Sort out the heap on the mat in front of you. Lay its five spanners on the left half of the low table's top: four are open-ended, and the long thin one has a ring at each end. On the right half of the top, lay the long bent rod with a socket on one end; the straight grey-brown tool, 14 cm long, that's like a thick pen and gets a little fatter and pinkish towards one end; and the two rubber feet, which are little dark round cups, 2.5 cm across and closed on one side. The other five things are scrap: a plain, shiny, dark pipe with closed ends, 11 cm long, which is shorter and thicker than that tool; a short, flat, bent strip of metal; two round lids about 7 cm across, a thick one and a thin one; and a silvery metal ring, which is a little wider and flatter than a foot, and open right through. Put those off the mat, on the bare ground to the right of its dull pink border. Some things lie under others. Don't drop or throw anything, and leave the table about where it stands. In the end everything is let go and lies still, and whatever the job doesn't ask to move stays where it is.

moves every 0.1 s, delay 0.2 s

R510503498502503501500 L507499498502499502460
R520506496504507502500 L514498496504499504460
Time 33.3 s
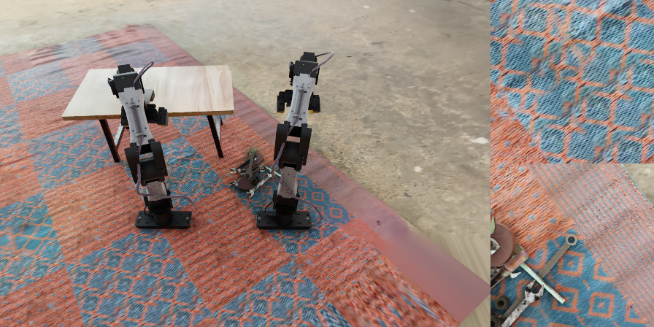C543 R546674511498588548600501501094 L413676489498589546600501501094

R538522497503512502500 L528498497506499503465
R549534498501514501500 L537499500508497501483
R558548499498515501500 L545504505506495498492
R563556500496515502500 L547507508505492497500
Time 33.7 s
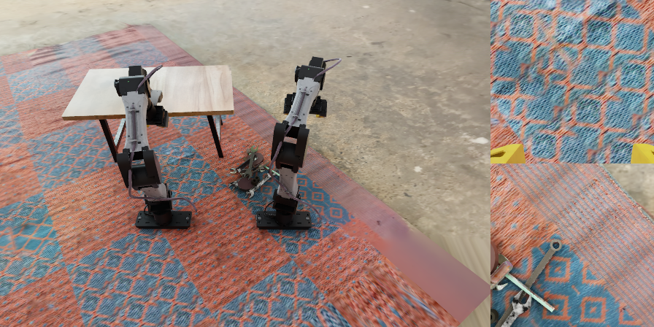C543 R559681511504586550599503486094 L424677488501586551600504493039

R567559498494517501500 L554510511505490497500
R569559495493518500500 L559511513506489498500
R561550494494516499500 L567500515509488495500
R554544493495514499500 L573490518512488492500
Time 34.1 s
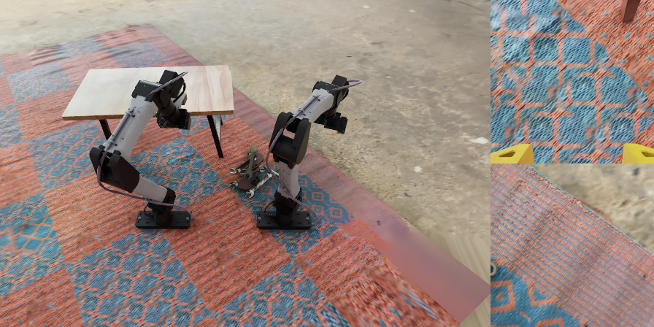C543 R582699512514588545593504464094 L447680490507584554599500486039

R539532494497511499500 L576489518513488492500
R528524494497508500500 L576488516514490491500
R512513498498503500500 L576492515513492493500
R502507503499500500500 L576497513512494494500
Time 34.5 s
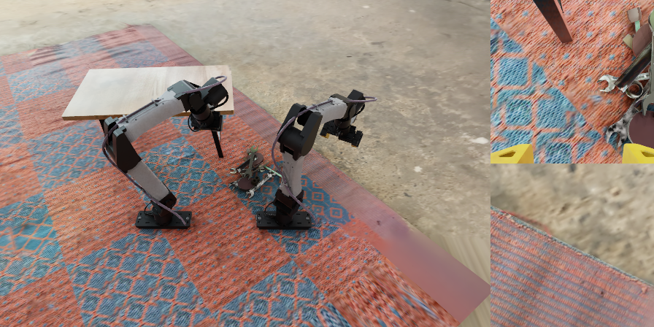C543 R597711512520590540588502453094 L475683494509580559599498488039

R499503503 L565506507509496497500
R499503502 L552514501506499499500
R500503501 L529524494501500503500
R500503501 L514532489497502506500
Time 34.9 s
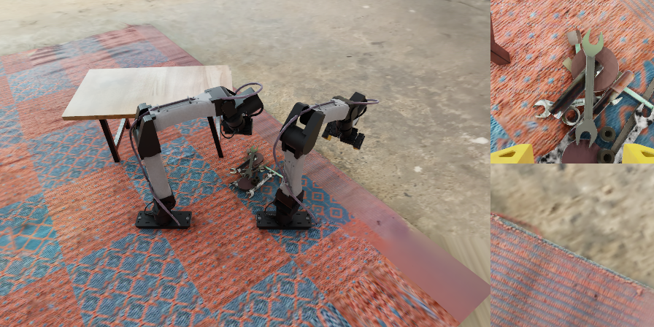C543 R598712512520590539588502452094 L498690495509577563599498488039

R500503500 L504522493497501505500
R500503500 L502514497499500503500
R500503500 L502504499
R500503500 L502502499
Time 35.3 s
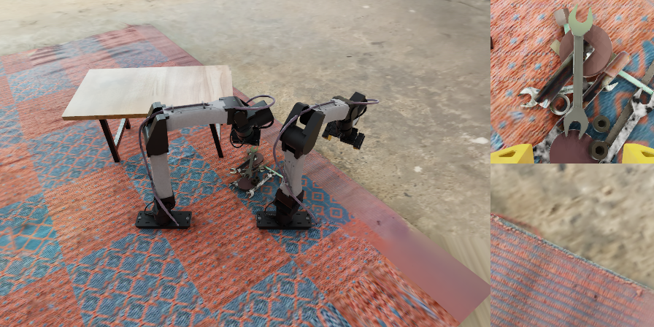C543 R598712512520590539588501452094 L501697493506579561599503486039

R500503500 L502501499
R500503500 L502501499
L502500500
L502500500
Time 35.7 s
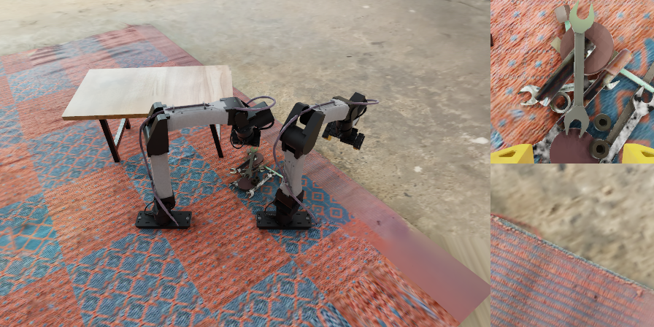C543 R598713512520590539588501452094 L501697492506579560599503487039

L502500500
L502500500
L503500500
hold
hold
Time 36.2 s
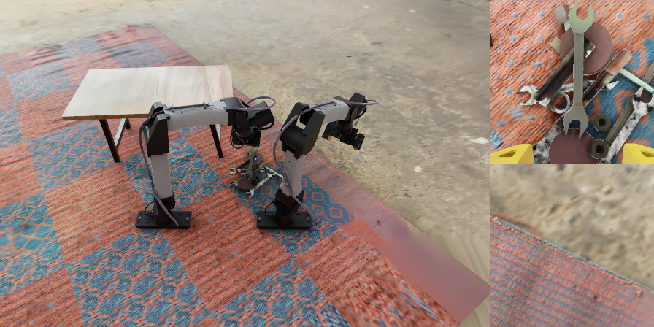C543 R598713512520590539588501452094 L501697492506579561599502487039

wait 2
L496505512504498500500
L492510523508496499500
L491537531509497502500
L491557537510499505500
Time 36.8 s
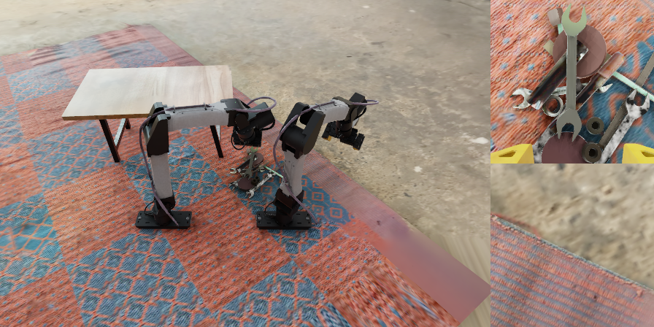C543 R598713512520590539588501452094 L503700494508577563599500487039

L491566534509501507500
L490569531507502509500
L491561523504503509500
L492552517501503507500
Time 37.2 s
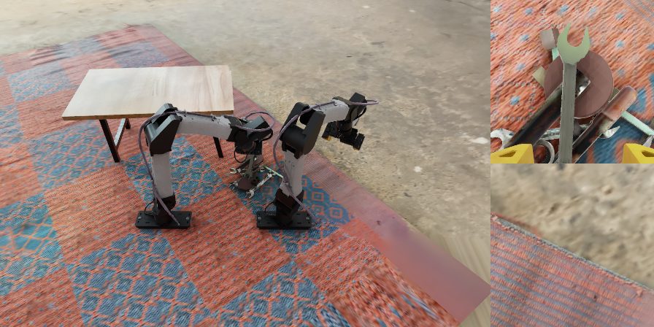C543 R598713512520590539588501452094 L505720505510570571599497489039

L495539511499503505500
L496532508498503504500
L497525506498502503500
L497521505498502503500
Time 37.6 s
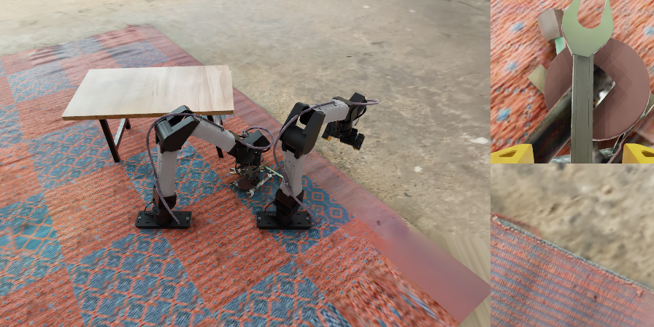C543 R598713512520590539588501452094 L504734510509569572599501487039

L497517504498502502500
L497514504498501502500
L501510499498503502500
L505506494499504502500
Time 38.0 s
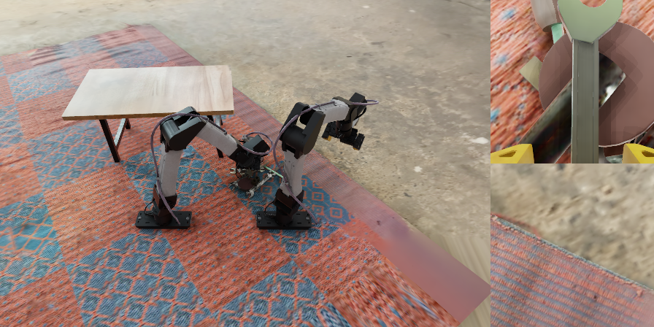C543 R598713512520590539588501452094 L504740511509569572599502486039

L504503494499504501500
L502503497499503501500
L501503498
L501502498
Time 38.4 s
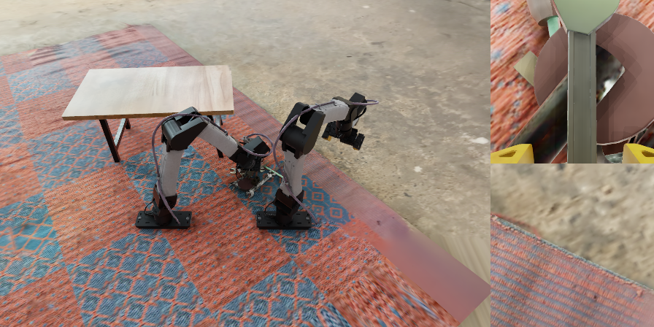C543 R598713512520590539588501452094 L504741510509569571599502486039

L501502498
L501503498
L501503498
L501502498
L500502498
L500503498
L501503498
L501502499
L501502499
L501502499
L501502499
L501502499
L501502499
hold
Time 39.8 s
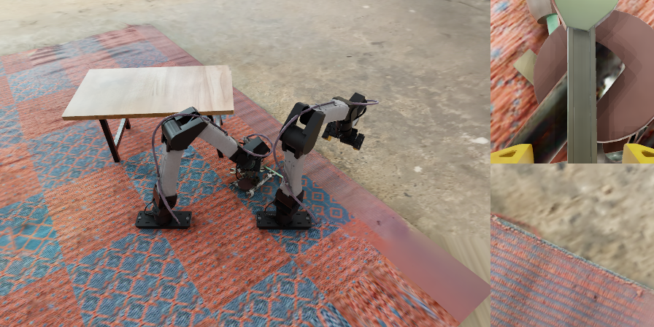C543 R598713512520590539588501452094 L504742510509570571599502485039

hold
hold
L500501500500500501462
L499500500500500501462
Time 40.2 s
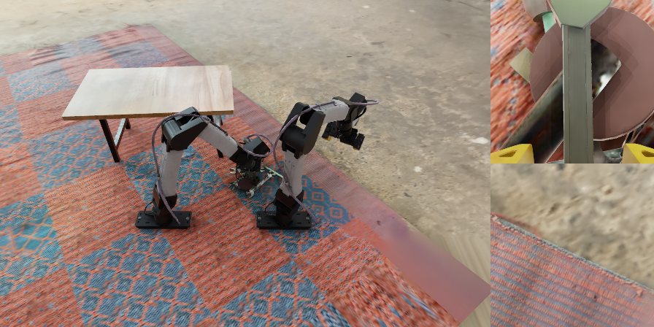C543 R598713512520590539588501452094 L504742510510570571599503484039

L500500500500500500486
L500500500500500500489
L499500500500500500489
L499500500500500500489
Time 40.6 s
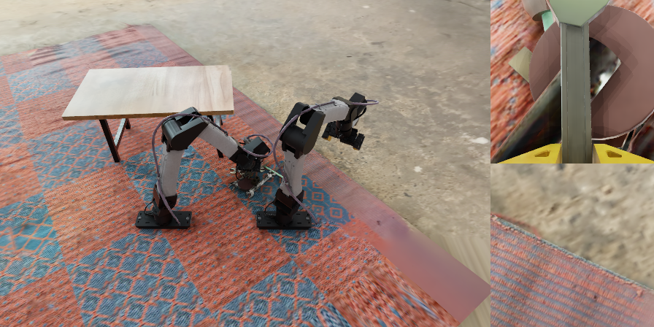C543 R598713512520590539588501452094 L504742510510570571599503483012

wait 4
L507476504501500497490
L515452508503500493490
L514432507504500493490
L515414508506499490490
L511395507507498489490
L508387505507498489490
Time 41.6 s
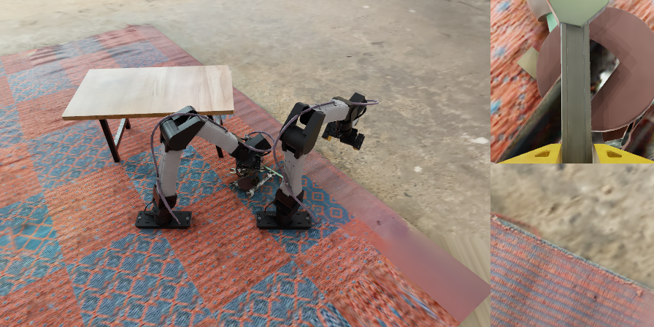C543 R598713512520590539588501452094 L504734509508573568598506483012

R488494499502501499460 L504383502506498489490
R477488498504503498460 L501383500506497489490
R454485493504506498468 L492390504505495490490
R439481490505509497486 L484398509504494491490
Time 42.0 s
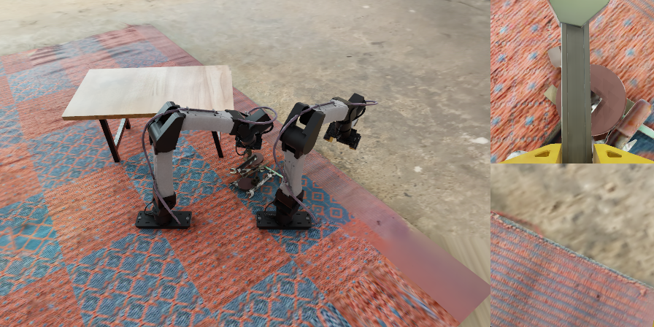C543 R594715512519591538588502452054 L504705509507573568598506483012

R429484488505512498493 L471404511503493491490
R428488486505515499500 L462408512503493492490
R431490486505518500500 L445418511504494492490
R434489486506520499500 L433425510505495492490
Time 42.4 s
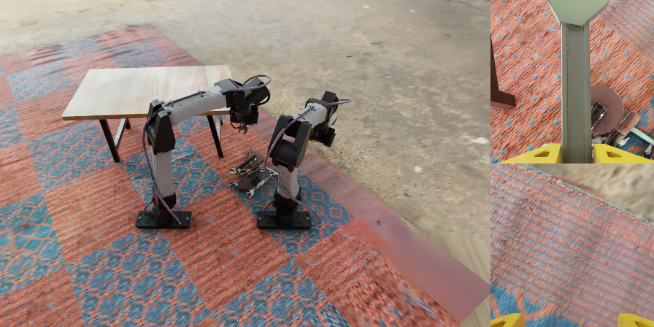C543 R573711510521589541588502452041 L497681509505574567599505487013

R438482495509521499500 L421454509501495497490
R441475503511523500500 L416470507499496499490
R444475503512524500500 L417478508499498499490
R444475505513524500500 L420484509499500500490
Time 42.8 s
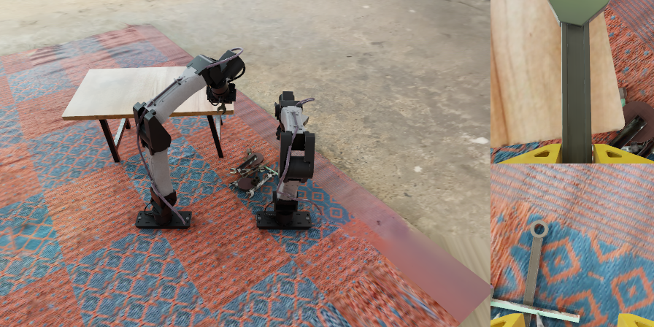C543 R545710507523589539585502447041 L475665515501575567600502496013

R441479501512523500500 L424488510499501500490
R437480501513523501500 L426490509500502500490
R431481502514523502500 L428485513502503500490
R428481502514523503500 L430480518504504501490
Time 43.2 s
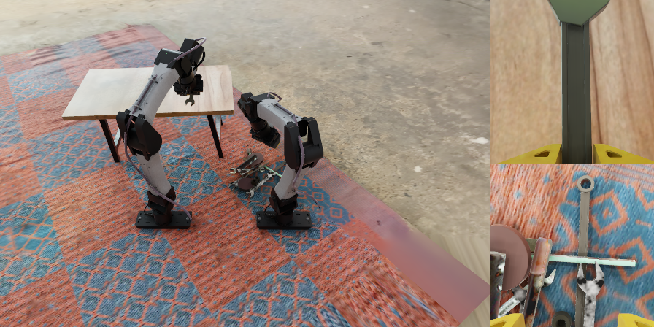C543 R522707504530588537579499438041 L445663520494577563600503506013

R435489502514520502500 L431483516503505501490
R443496501513516501500 L431488515501505501490
R468509498509511496500 L436496517500506501490
R487519497506506493500 L441498520502506501490
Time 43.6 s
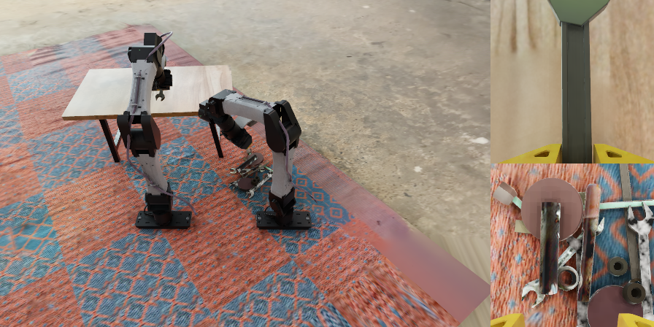C543 R495706501539584537569500427041 L413662526488579560599504514013

R499512499505504494500 L461515517500506500490
R503504502505502496500 L476530512497506498490
R503498504504501498500 L493524504498505499507
R503497504504500498500 L499513499501503499500
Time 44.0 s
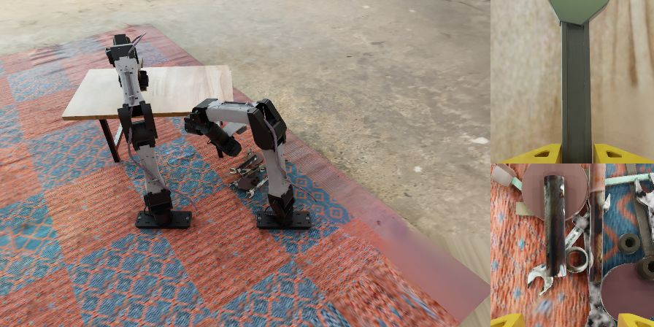C543 R491712499545581537565499424041 L395670532489582556599505513013

R503497504503500498500 L500502499504502501500
R503496504503500498500 L501497498504501501500
R503496504 L507494499504502500500
R503496504 L511498502501503498500
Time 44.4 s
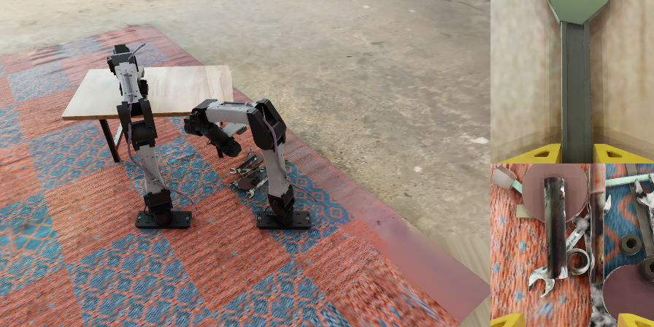C543 R492712500545581537565499424041 L394678534491584553599505510013

R503496504 L510498502501503498500
R503497503 L508497501501503498500
R503497503 L508497501501503498500
R502497503 L508497501501502498500
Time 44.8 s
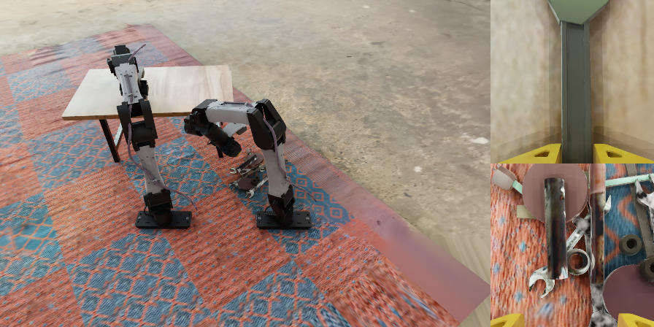C543 R492712500545581538565499424041 L394678534490584554599505510013

R502497502 L508497501501502498500
R502497502 L508497501501502498500
R502498502 L508497501501502498500
R502498502 L508497501501502498500
R502498502 L508497501501502498500
R502498502 L506497501
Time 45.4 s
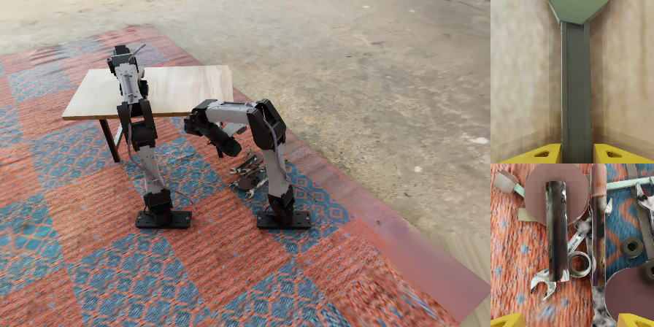C543 R492711500546580538564500424041 L395678534491584554599505509013

R502498502 L502497500
R502498502 L501497500
R501498501 L500497500
L500497500
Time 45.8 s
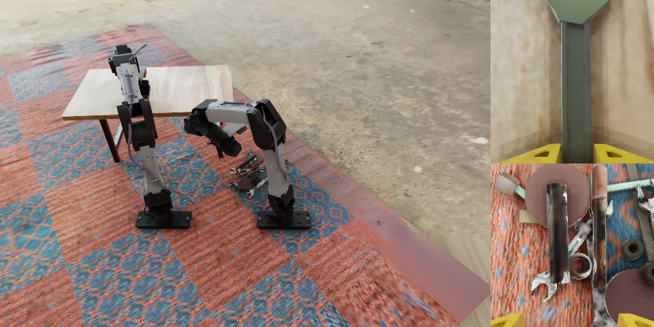C543 R492711500546580539565500424041 L396678534493584554600504507013

L500497500
L499497499
L499497499
L499497499
L499497499
L499497499
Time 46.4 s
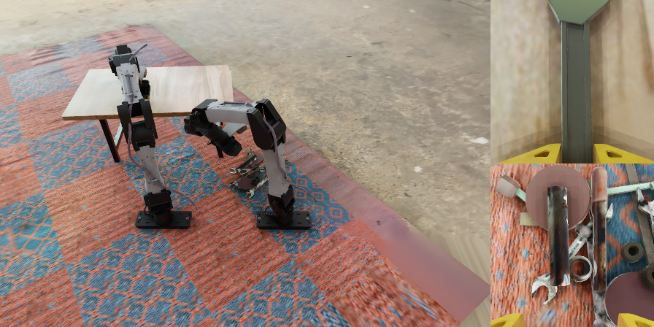C543 R492711500546579539565500424041 L396678534493584554600503507013

L499497499
L499497499
L499497500
L499497500
L499497500
R507507508501501500500 L499497500
R514515516502502499500 L499497500
R523534524502500496500 L499497500
R531546529502498492500 L499497500
R533550528501495489500 L499497500
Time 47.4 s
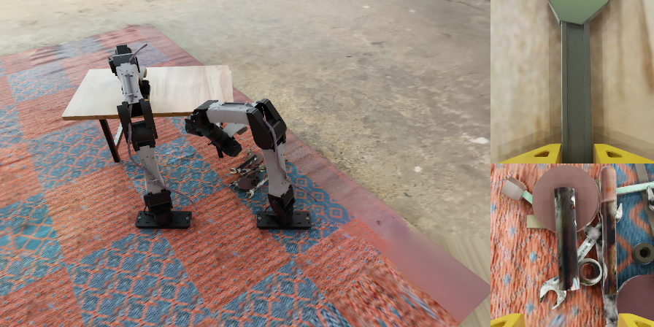C543 R494716505546579541563505422041 L396678534493584554600503507013

R533548525500494487500 L499497500
R528542518498494488500 L500497500
R524536512497495490500 L500497500
R518528507497496493500 L500497500
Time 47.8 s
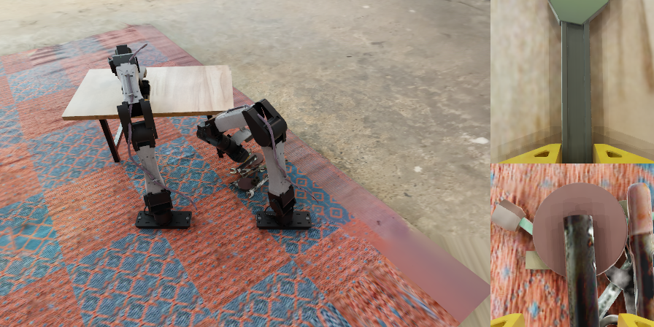C543 R500730514548575546564506423041 L396678534493584554600503507013

R515525503497497494500 L499497500
R512521501497497495500 L500497500
R511519500497498496500 L500497501
R511515500497499497500 L500497500
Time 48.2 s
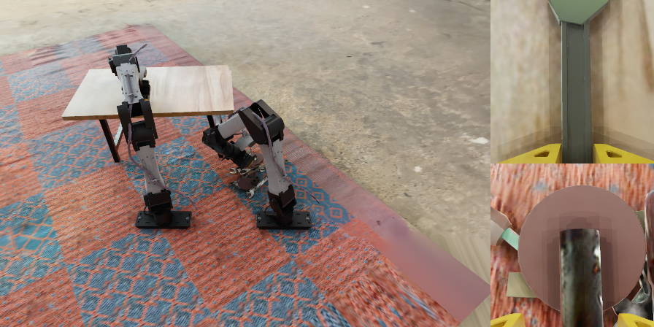C543 R504739517550572547566503425041 L396678534493584554600503508013

R510512500497499497500 L500497500
R505509498498498497500 L500497500
R500507495498496497500 L500497500
R500505495498496498500 L500497500
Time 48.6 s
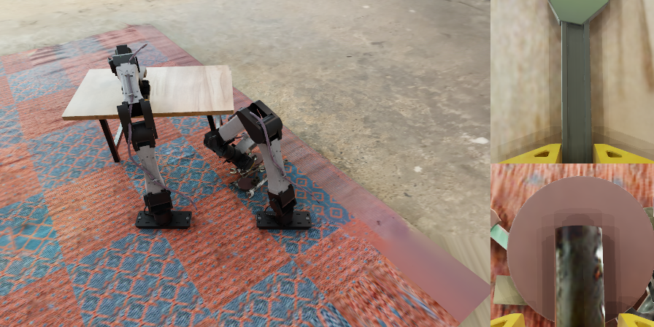C543 R504743517551572547566502425041 L396678534493584554600503508013

R502504496498497498500 L499498500
R503504497498498498500 L500498500
R503503497498498498500 L500498500
R503503497498498498500 L500498500
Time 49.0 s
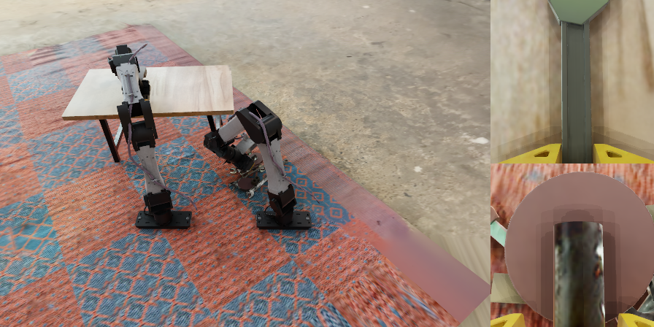C543 R504744517551572547567501426041 L396678534493584554600503508013

R502503497498498498500 L500498500
R502503497498498498500 L500498500
R502503497499498498500 L500498500
R502503497 L500498500
R502503497498498498500 L500498500
R503504497498498498500 L500498500
R503504497 L500498500
R503504497 L500498500
R503504497498498498500
R503504497498498498500
R503504497498498498500
R503504497498498498500
R503504497498498498500
R503503497
R502502498
R501501499
hold
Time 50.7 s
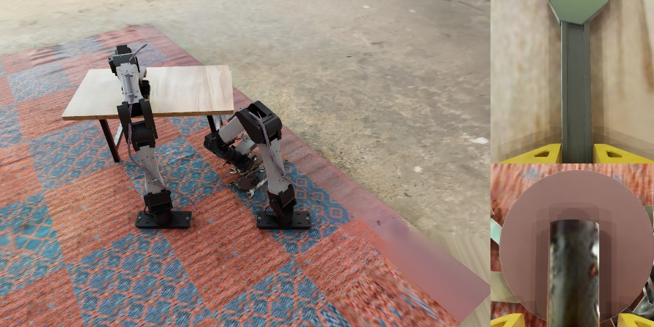C543 R505744517551572547568499427041 L396678534493584554600503508013

hold
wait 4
R501501499500500500460
R501501499500500500460
R500500500500500501478
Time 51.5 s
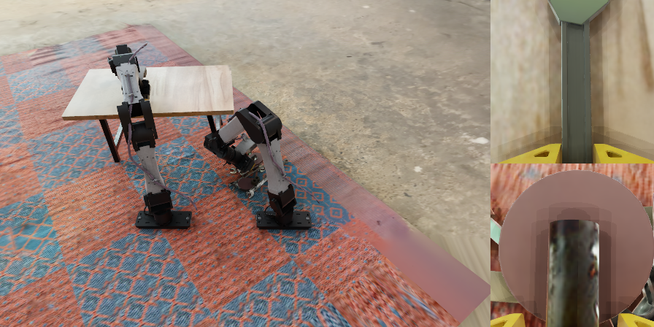C543 R505744517551572547569499427022 L396678534493584554600503508013

R500500500500500501478
R500500500500500501478
hold
hold
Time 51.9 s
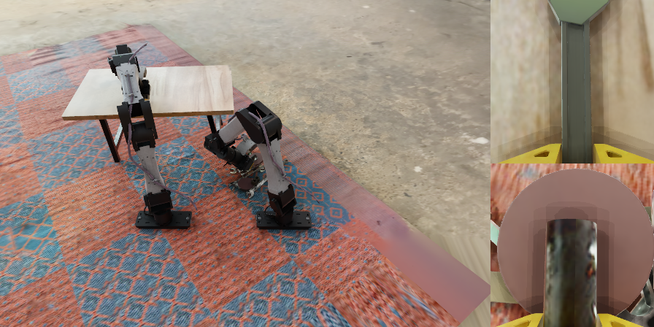C543 R505745517551571547569498428022 L396678534493584554600503508013

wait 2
R499490498504501504490 L500500500500500500515
R498479497507501507490 L499500500500500500515
R502467494512501509490 L500501500500500500509
R503457493518501511490 L500504500
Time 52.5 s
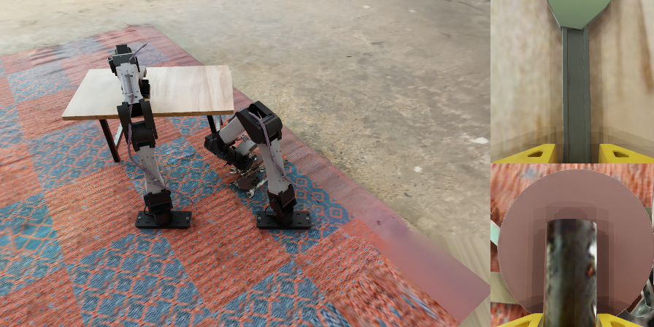C543 R506744516551571548569500428022 L396677534493583555600503508026

R519455497519503511490 L499485496501500500500
R536457502519506509490 L498466493503499501500
R555470511511505506490 L511453482505503501500
R568481519503503502490 L522456473505507501500
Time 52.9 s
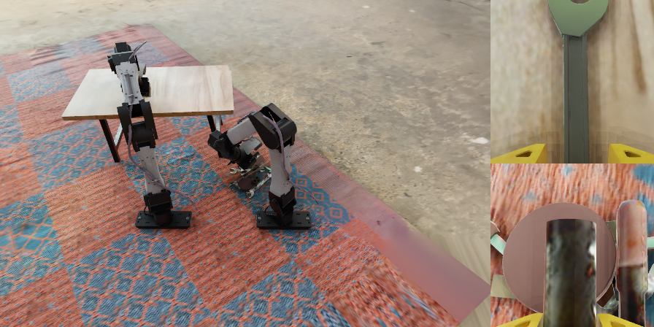C543 R510734512542569558567519428022 L397669533492580559600505508026

R571482536499500499490 L540492461497513499525
R567479551497496498490 L554516455494518499525
R565480557495494497490 L564532453492522500512
R564482559493492497490 L563536458492522502500
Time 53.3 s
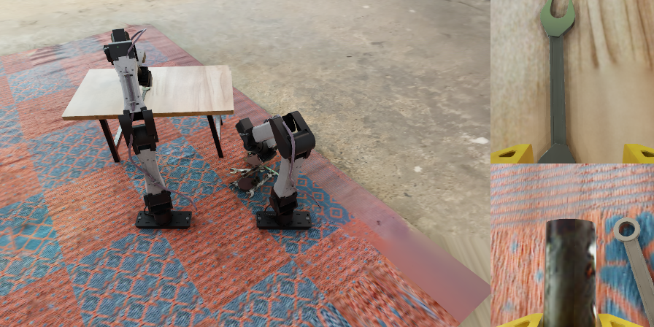C543 R535729523546568558557528423022 L407657521495577564600506500051

R560486561491492497490 L564537464493523503500
R559488561490492498490 L566539465493523503500
R556486565493493499490 L566543468493522503500
R557483568495495500490 L565545471492520502500
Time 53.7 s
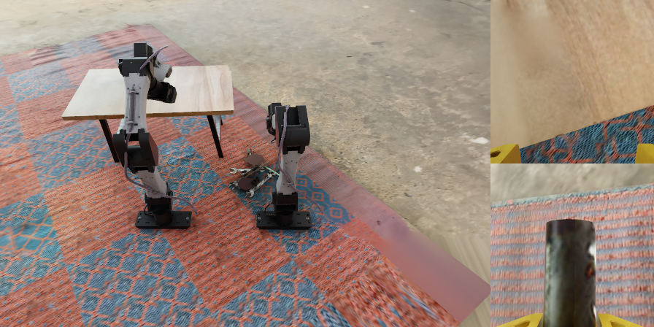C543 R556728537548572551557518420022 L429663508511577563596507474051

R557482569496496500490 L565549475492518503500
R558481569497497500490 L566552477492517504500
R556482565498498500490 L567558480491517507500
R553484562499498499490 L567563482490517509500
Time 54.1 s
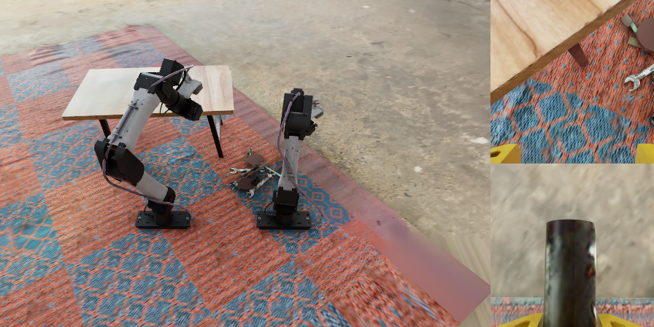C543 R578729560547578541558508419022 L459673497534576556581507442051

R548496555500499499490 L567564482491517510500
R545509550501499499490 L567565480493518511500
R535518538 L555566474491517511500
R526521529504499499490 L543567471489516511500
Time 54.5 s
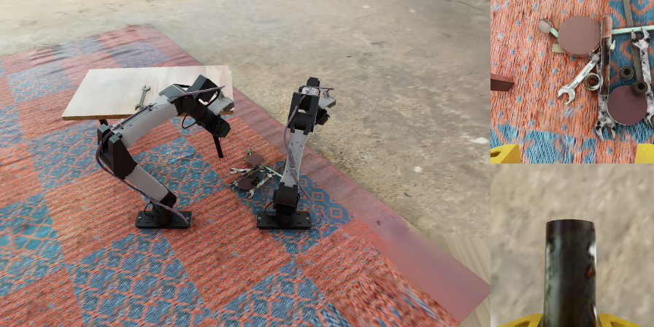C543 R593731576548580537557503418022 L482684491544578545566506425051

R514526512501499500507 L523562476489511512500
R507529502499499501500 L511554480490507512500
R505520499 L501541486492504510500
R505517498 L499532491494502508500
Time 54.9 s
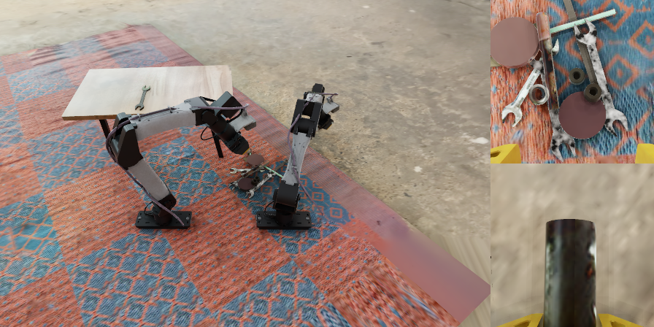C543 R599743582548581535558501418022 L497697484547582533552505414051

R501508502500499500500 L497527494495501507500
R496501504500499498500 L497526495495501507500
R496498504 L496527494495501508500
R498498503 L496527495495501508500
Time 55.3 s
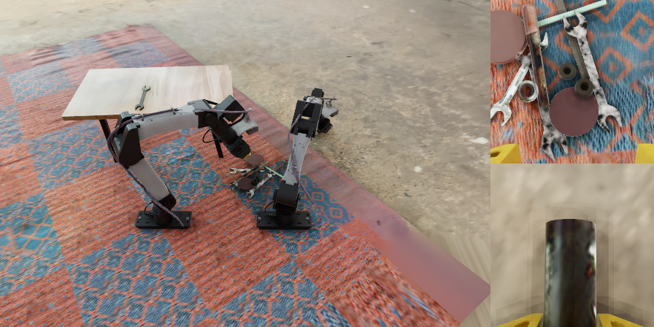C543 R599749582547581534559500419022 L498699483547583531550504413051

R499498503 L496527495495501508500
R499498503 L496527495495501508500
R500498503 L496527495495501508500
R500498503 L496527495495501508500
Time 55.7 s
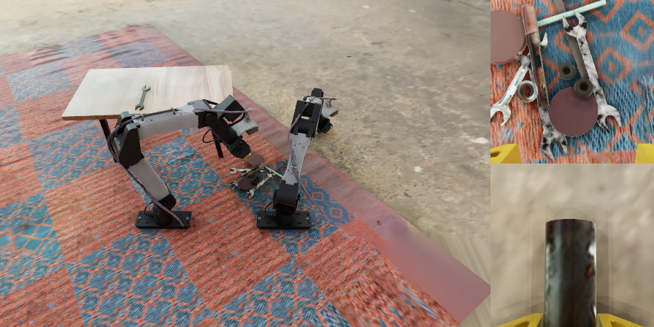C543 R599748582548581534558499419022 L498699483547583531550504413051

R500498502 L496522495496500506500
R500498503 L497513496498500504500
R500498502 L498505498
R500498502 L499503499
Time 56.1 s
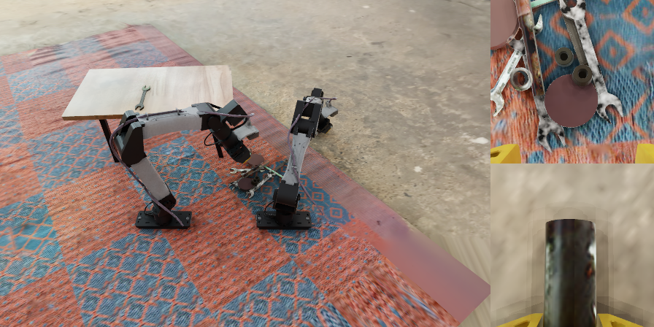C543 R599748582548581534558499419022 L497705482542586527549503413051

R500498502 L498503499
R500498503 L498503499
R500498502 L498503500
R500498503 L498503500
R500498503 L498503500
R500498503 L498503500
R500498503 L498503500
R499498503 L498503500
R500498503 L498503500
R500498503 L498503500
R500498503 L498503500
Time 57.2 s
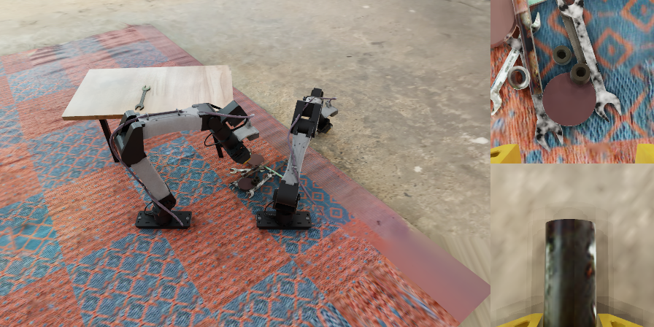C543 R599748582549581534558499419022 L497705482542587527549503413051

R500498503 L499502500
R500498503
R500498503
R500498503
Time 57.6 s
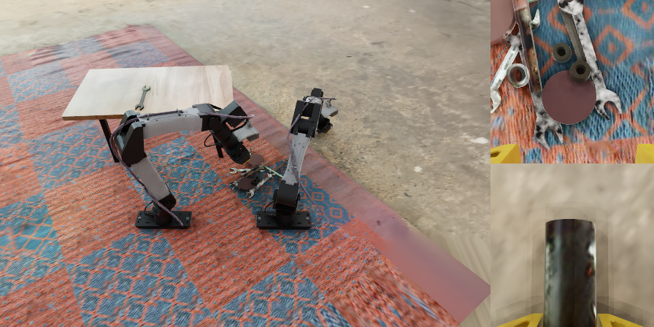C543 R599748582549581534558499419022 L497706481541587527549503413051

R500498503
R500498503 L502509506500501499500
R500498502 L503520512
R500498503 L511540516501506498500
R500498502 L517555516501511498500
R500498502 L518562512501513499500
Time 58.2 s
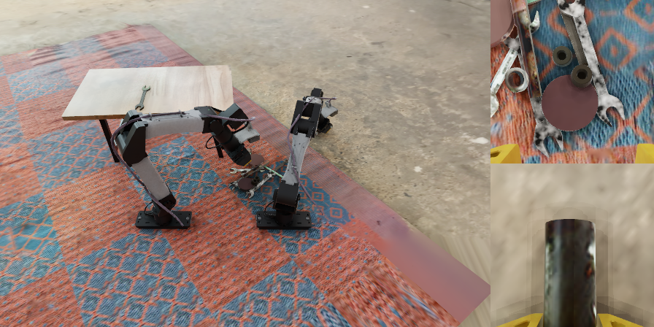C543 R599748582549581534558499419022 L499710483543586527549503413051

R500498502 L516561508500513500500
R500498502 L513550504500510500500
R500498502 L510541502499508500500
R500498502 L508530500500506499500
